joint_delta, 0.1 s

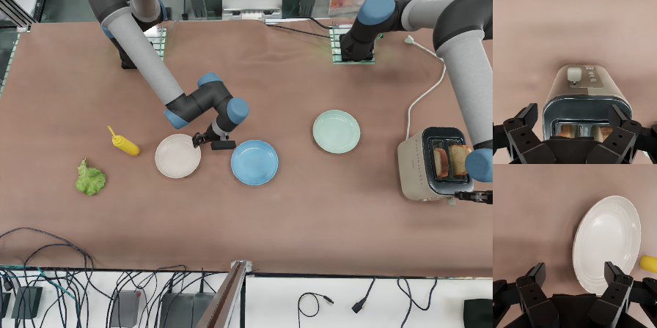R joints -144 -54 91 -113 -122 26, 488 -170 73, 14 -56 -82, 20 -79 57, 72. L joints -176 -44 44 -78 -88 7, 732 726 227, -20 1 -98, -6 -100 0, 85. Camera 824 43 1046, -25 -4 -97, 1 100 -4

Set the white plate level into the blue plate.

R490510518468498493459 L500500500500500500501
